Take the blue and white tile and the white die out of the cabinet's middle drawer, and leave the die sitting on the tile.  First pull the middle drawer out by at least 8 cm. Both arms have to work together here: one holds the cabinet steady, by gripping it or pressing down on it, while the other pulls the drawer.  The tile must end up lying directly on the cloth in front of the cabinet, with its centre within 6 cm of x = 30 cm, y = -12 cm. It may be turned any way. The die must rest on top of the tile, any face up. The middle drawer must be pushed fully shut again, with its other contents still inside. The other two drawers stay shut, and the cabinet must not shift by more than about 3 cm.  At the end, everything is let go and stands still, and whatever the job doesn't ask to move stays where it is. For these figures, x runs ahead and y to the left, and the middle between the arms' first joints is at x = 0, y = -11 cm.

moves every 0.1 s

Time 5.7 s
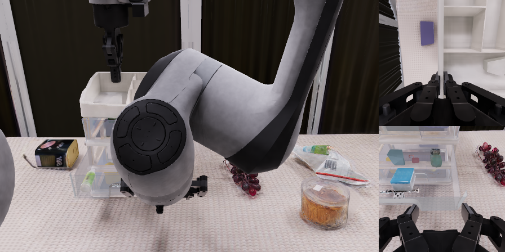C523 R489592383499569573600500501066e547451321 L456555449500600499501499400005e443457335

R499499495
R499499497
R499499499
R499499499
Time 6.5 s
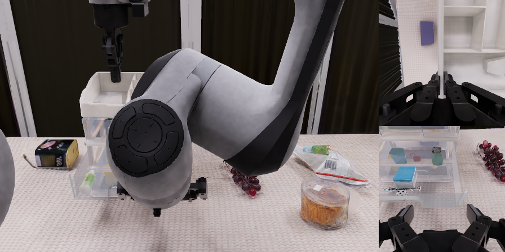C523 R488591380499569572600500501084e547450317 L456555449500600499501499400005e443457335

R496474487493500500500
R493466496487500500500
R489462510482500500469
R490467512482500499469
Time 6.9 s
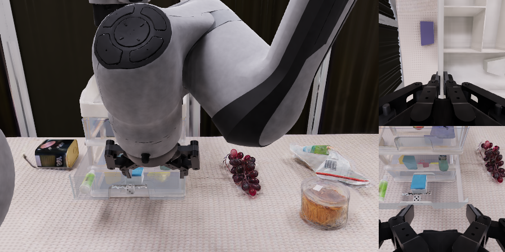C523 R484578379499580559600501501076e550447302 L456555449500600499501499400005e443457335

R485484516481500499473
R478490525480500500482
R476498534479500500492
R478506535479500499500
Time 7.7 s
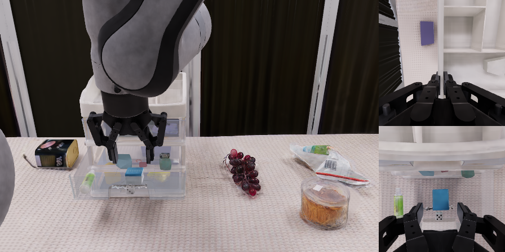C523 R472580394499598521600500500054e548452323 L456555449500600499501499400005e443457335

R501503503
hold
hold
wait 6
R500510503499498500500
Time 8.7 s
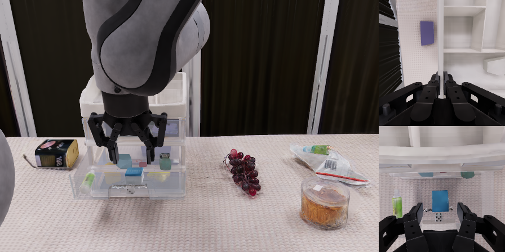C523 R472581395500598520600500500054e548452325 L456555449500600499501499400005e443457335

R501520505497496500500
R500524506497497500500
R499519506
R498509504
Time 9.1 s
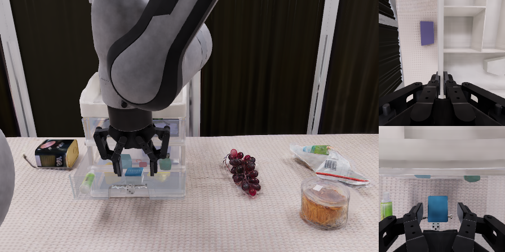C523 R473588396500599517600500503054e547455332 L456555449500600499501499400005e443457335

R497506501
R498505501500500501460
R499503502500500501460
R499502501500500500460
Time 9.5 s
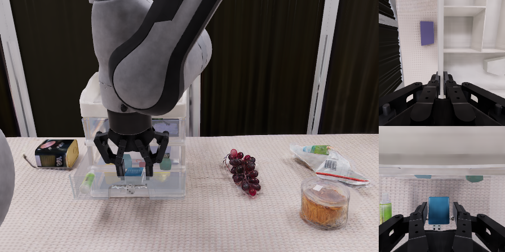C523 R473590397499599517600500503036e547456333 L456555449500600499501499400005e443457335

R499501500500500500460
R499501500500500500469
R499501500500500500470
R499501500500500500470
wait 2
R499485498
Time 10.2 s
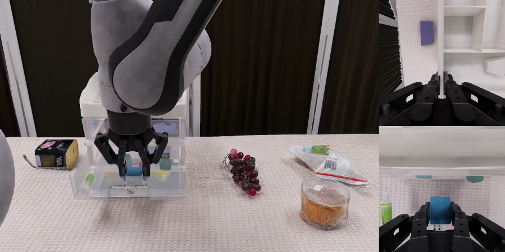C523 R472590397499599517600500503030e547455331 L456555449500600499501499400005e443457335

R499470495
R504455491
R510455486
R524475474
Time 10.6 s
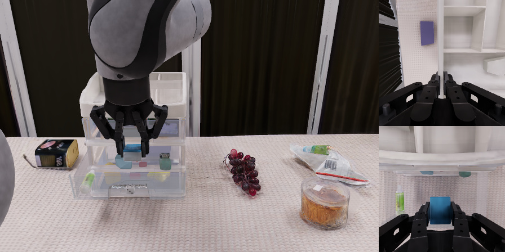C523 R474574392500598517600500502030e549450317 L456555449500600499501499400005e443457335

R534490466
R543500458
R543498458
R538506462502500501490
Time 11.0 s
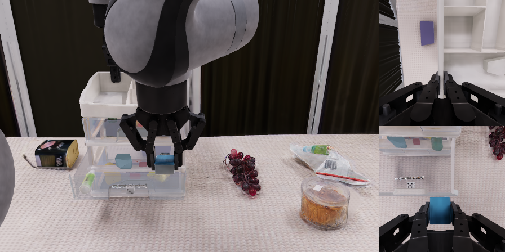C523 R490574377500599517600500502030e552446295 L456555449500600499501499400005e443457335

R533517467504500501490
R520539482506500501490
R510550493507500500490
R500550502507500501490
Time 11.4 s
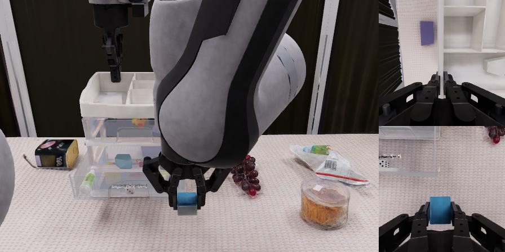C523 R498588369500597524600500503030e550446294 L456555449500600499501499400005e443457335

R500543504506500501490
R500535504507500500490e453515522
R497540497506500501490e436521509
R500544493504500501490e432525508
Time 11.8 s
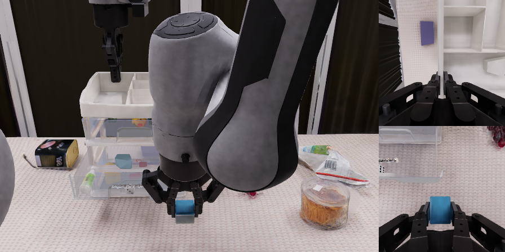C523 R497593372499595532600500503030e541449301 L456555449500600499501499400005e443457335

R504548492502500500490e432528510
R505546490e441526514
R505541490e452524515
R504530493e467518513
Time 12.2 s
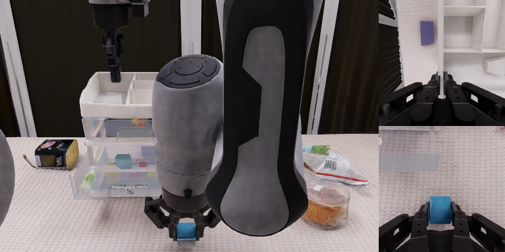C523 R498605370499595533600500503030e526455302 L456555449500600499501499400005e443457335

R502514499
R499502503
R503504499
R504504499
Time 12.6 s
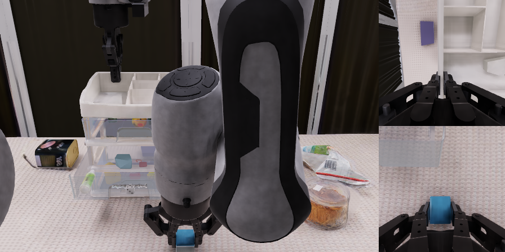C523 R497607370499595532600501503030e523457303 L456555449500600499501499400005e443457335

R504503501
R503502501
R503502501
R503502500
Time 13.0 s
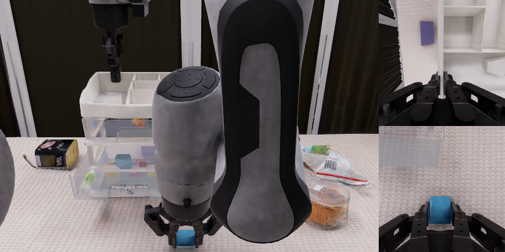C523 R497607370499595532600500503030e523457303 L456555449500600499501499400005e443457335

R503502500
hold
hold
hold
hold
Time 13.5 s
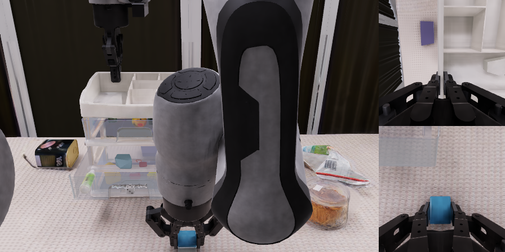C523 R498608370499595532600500502030e522457303 L456555449500600499501499400005e443457335

R500500500500500500518
R500499500500500500518
R500485500500500500518
R500471499500500500511
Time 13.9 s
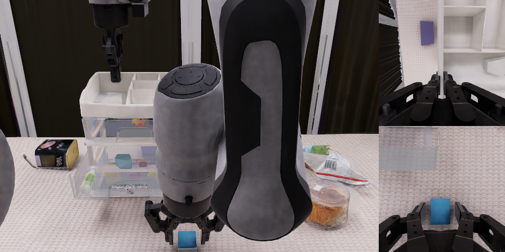C523 R498604371499594533600500503047e525456302 L456555449500600499501499400005e443457335

R498454496495500500500
R497448495490500499500
R495440499485501499500e566481467
R492430494478501499500e559486454
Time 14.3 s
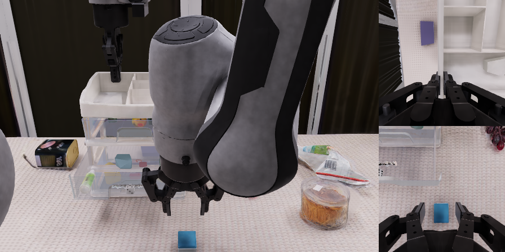C523 R498592374501594533600498501048e542448299 L456555449500600499501499400005e443457335

R478428494473501500484e552488471
R464427498468500503484e546490493
R447441506468498506488e533494529
R435459515471497506500e519500559
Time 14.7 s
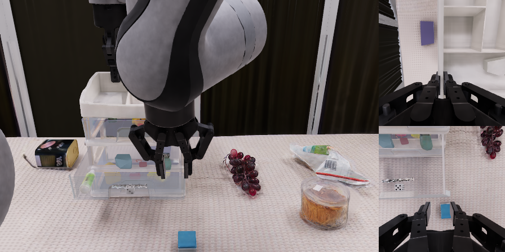C523 R489575379502599516600498500032e549447297 L456555449500600499501499400005e443457335

R439480525478497505500e504507574
R458499535489499501500
R482514523
R487514507
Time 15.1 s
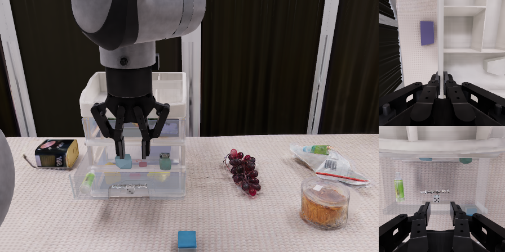C523 R473575389499600501600501502032e548450320 L456555449500600499501499400005e443457335

R492512502
R498511503e500506515
R501506502
R501502501
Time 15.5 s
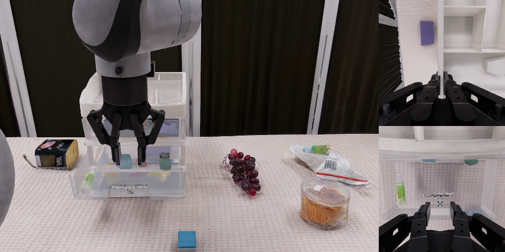C523 R471578390499600501600501502032e548452324 L456555449500600499501499400005e443457335

hold
hold
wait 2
R501510499499500499500
R500519499
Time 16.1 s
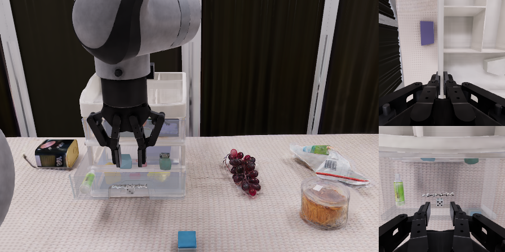C523 R472580389500600500600500502032e548452325 L456555449500600499501499400005e443457335

R499521500
R499517501500501500500
R500510500
R500509499
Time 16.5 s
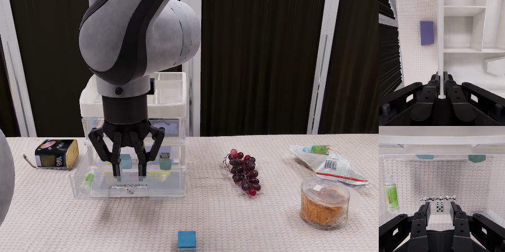C523 R471586389500600499600500501032e546455330 L456555449500600499501499400005e443457335

R500508499
R501507499
R500505499
R500505499
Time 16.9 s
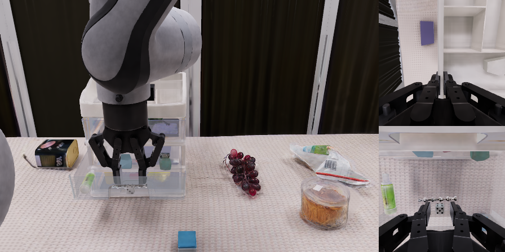C523 R471589389500600499600500501032e546456332 L456555449500600499501499400005e443457335

R500504500500500500468
R500503500500500500468
R500501500500500500472
R500501500500500500482
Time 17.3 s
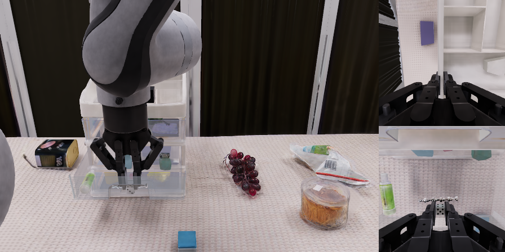C523 R471590389500600499600500501014e546456332 L456555449500600499501499400005e443457335

R500501500500500500486
R500501500500500500486
R500486501500500500486
R500472501
R501458500
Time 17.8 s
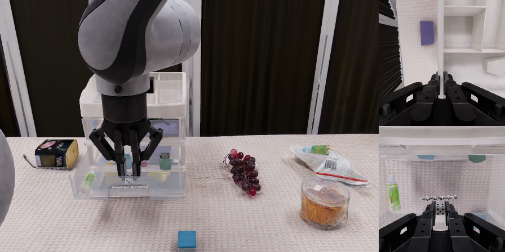C523 R471583389500600500600500501014e547454328 L456555449500600499501499400005e443457335

R502456498
R512471491
R522483485
R536496473
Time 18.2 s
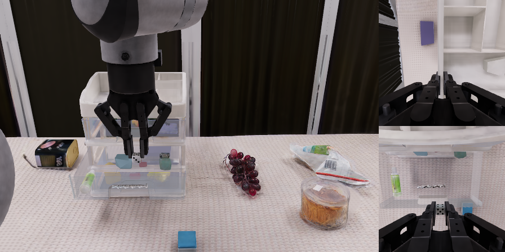C523 R477572385501600499600499501014e550449314 L456555449500600499501499400005e443457335

R542499467
R544503466
R542507469
R529524478
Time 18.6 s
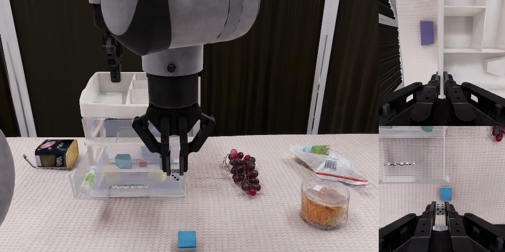C523 R495574373501600499600499501014e553446297 L456555449500600499501499400005e443457335

R519539486
R507546496
R502544502
R499531504
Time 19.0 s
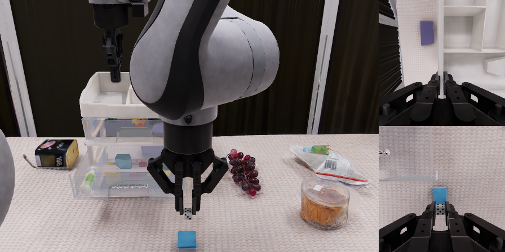C523 R498592370500600499600500501014e551447307 L456555449500600499501499400005e443457335

R499523502
R500512502
R500508502
R500503501
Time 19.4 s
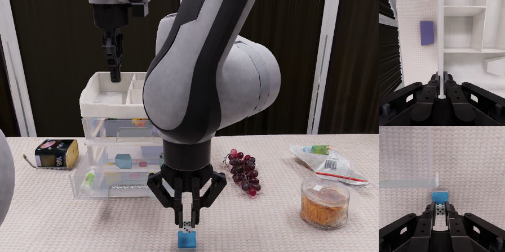C523 R498597371500600499600500501014e551449316 L456555449500600499501499400005e443457335

hold
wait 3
R501503501
R501507501
R501509501
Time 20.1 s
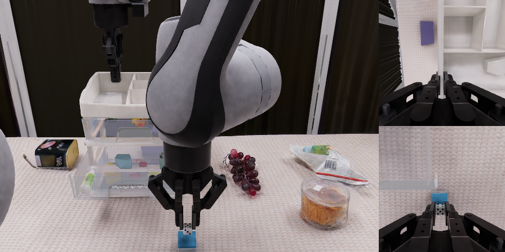C523 R498599371500600499600500501014e551449318 L456555449500600499501499400005e443457335

R500508502
R500505502
R499504501
R499504500
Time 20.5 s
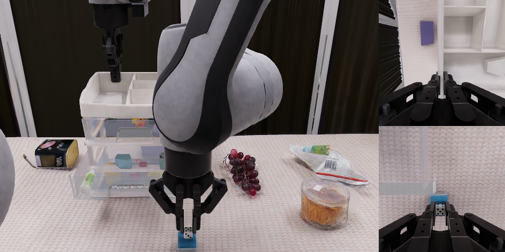C523 R498601371500600499600500501014e551450321 L456555449500600499501499400005e443457335

R499504500
R499502501
hold
hold
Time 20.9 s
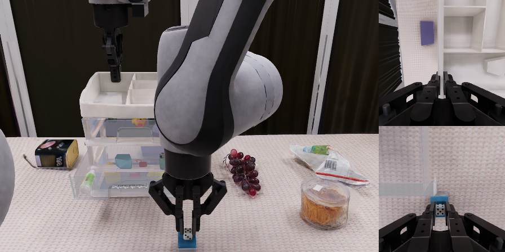C523 R498601371500600499600500501014e551450322 L456555449500600499501499400005e443457335

hold
hold
R500501500500500500517
R500500500500500500517
R499487501501500500517
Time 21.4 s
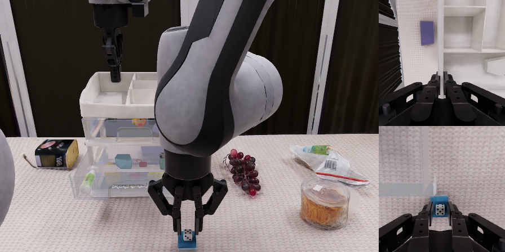C523 R498601371500600500600500501027e551450320 L456555449500600499501499400005e443457335

R498474501501500500508
R489468505507500499500
R479473508512500499500
R478487510513500500500
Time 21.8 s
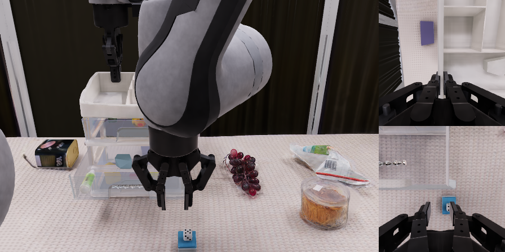C523 R491590374500599512600500501031e551447310 L456555449500600499501499400005e443457335

R485492512510500500500
R495496516508500500500
R498499516506500500500
R502503522507500500500
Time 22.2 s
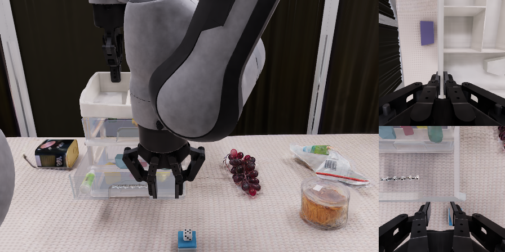C523 R489588380500597523600500501031e551448313 L456555449500600499501499400005e443457335

R501503527508500500500
R501503533510500500500
R500503535511500500500
R500503534511500500500
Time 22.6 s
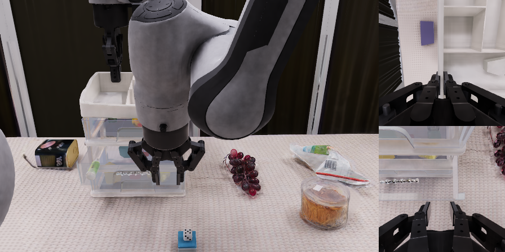C523 R489589393499593536600500502031e552451322 L456555449500600499501499400005e443457335

R500503531510500500500
R500502525508501499500
R499501520507501500500
R499501515505500500500
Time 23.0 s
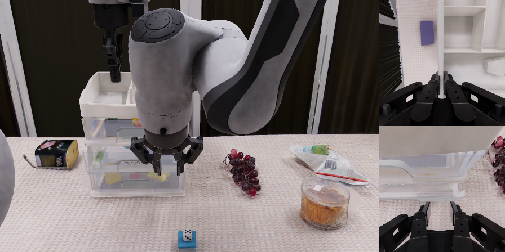C523 R489590403500589546600500501031e551453329 L456555449500600499501499400005e443457335

R500501513504499500500
R501501511503500500500
R500501508503500500500
R500500506
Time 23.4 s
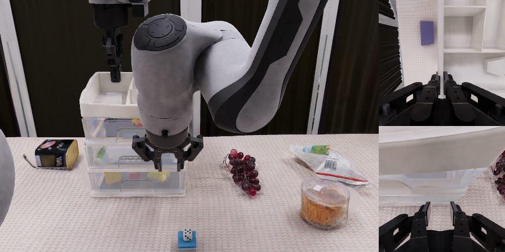C523 R489590406499587550600500502031e551454331 L456555449500600499501499400005e443457335

R500500505502500500500
R500500505
R500500504
R500500502
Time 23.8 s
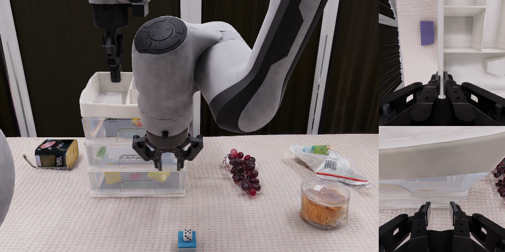C523 R489590408499586551600500502031e550455332 L456555449500600499501499400005e443457335

R500499502
R500499502
R500499502
R500499502
R500499502
R500499502
R500499502
R500499502
R500499502
R500499502
R500499502
R500499502
R501493492502500499500 L500500500500500500540
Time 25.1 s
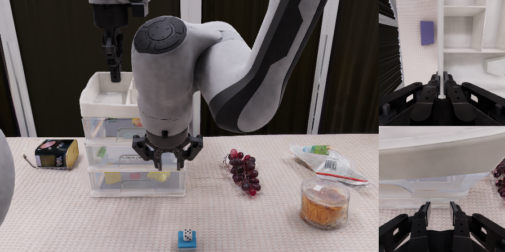C523 R489590408499586551600500502031e550454331 L456555449500600499501499400006e443457335

R501487482503500499500 L500499500500500500540
R501482471504501500540 L501492500500500500540
R503483467503501500540 L504485500500500500540
R504489475502500500540 L505477498500500500540
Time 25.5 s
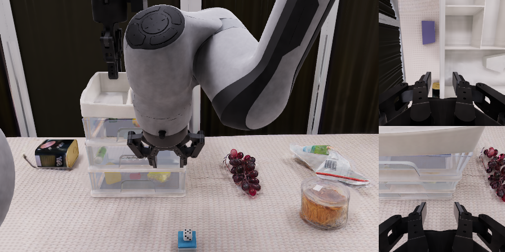C523 R489583398500583555600499501048e551450320 L455551449500600500501500400039e443457334

R503491482501500500540 L503474498500500500540
R502496487500500500532 L502479498500500500540
R501497490500500500523 L503485499499500500532
R501499493500500500514 L503492499499500499523
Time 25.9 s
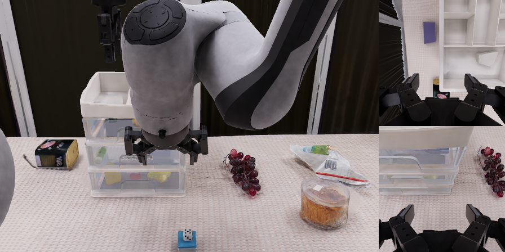C523 R489581395500583556600499501083e551448315 L455543449499600500501500400075e443455332

R502500496500500500505 L503494499499500499514
R502501496 L503497499500500499505
R501501497 L503499499
R501501497 L503499499
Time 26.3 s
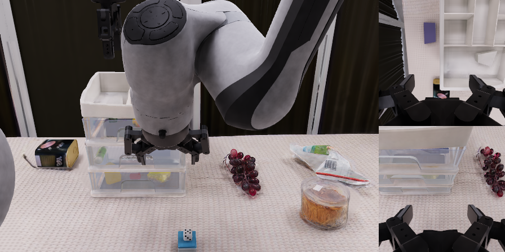C523 R489581394500583556600499501085e551448314 L455542449500600500501500400085e443455332

R501501497 L503500499
R501501497 L503499499
L503500499
L503499499
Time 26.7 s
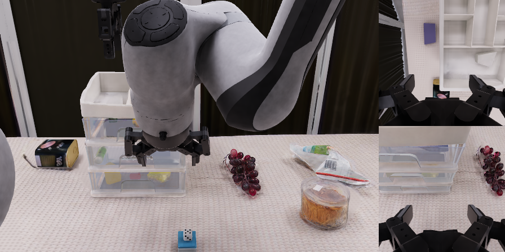C523 R489581394500583556600499501085e551448314 L456542449500600500501500400085e443455332

hold
hold
hold
hold
